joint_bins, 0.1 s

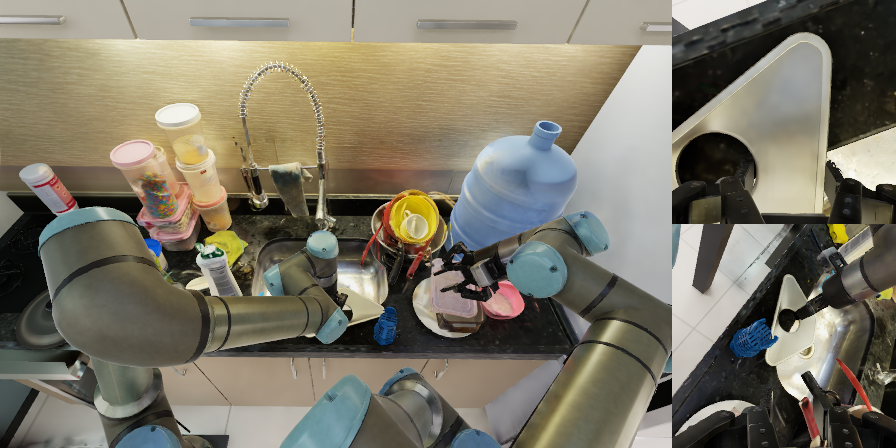R joints 41 -118 120 -77 -60 3, 350 -295 284, 24 50 -83, 76 44 48, 36. L joints 39 -72 118 -137 -90 -29, 419 -7 20, 0 0 -100, 37 93 0, 59. Camera -66 -38 928, 68 0 -74, 1 -100 1

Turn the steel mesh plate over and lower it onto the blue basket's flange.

126 133 133 137 134 150 106 129 119 127 138 128 129 54
